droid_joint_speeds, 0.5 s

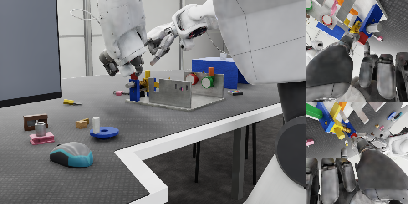R joints 78 -38 -3 89 -79 1 -18, 488 3 131, -5 50 -87, -100 -9 0, 30, tips -52 -77 196, -49 -115 196, -28 -79 94, -8 -80 88, 11 -86 81. L joints 107 -34 -58 94 -41 -46 0, 482 76 98, 11 -63 -77, 99 13 3, 18, tips -47 85 188, -47 115 190, -26 85 90, -5 87 85, 13 92 75. Camera -397 926 251, 67 -72 -20, -73 -68 0

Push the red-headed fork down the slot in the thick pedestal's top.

[0.00, 0.00, 0.00, 0.00, 0.00, 0.00, 0.00, 0.68, 0.000, 0.000, 0.000, 0.000, 0.000, 0.000, 0.000, 0.000, 0.000, 0.000, 0.000, 0.000, 0.000, 0.000, 0.000, 0.00, 0.00, 0.00, 0.00, 0.00, 0.00, 0.00, 0.41, -0.015, -0.031, 0.009, -0.013, 0.032, 0.007, 0.000, 0.000, 0.000, 0.000, 0.000, 0.000, 0.000, 0.000, 0.000]
